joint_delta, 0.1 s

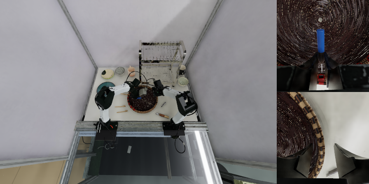R joints 25 94 51 -18 9 10, 320 -178 42, 50 6 -87, 21 -98 4, 50. L joints -40 110 75 -40 18 46, 277 41 49, -1 -40 -92, -100 -3 2, 13. Camera -190 -4 979, 50 2 -87, 1 -100 -2

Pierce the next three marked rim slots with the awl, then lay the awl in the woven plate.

R501496504498501501501 L500500500500500500487
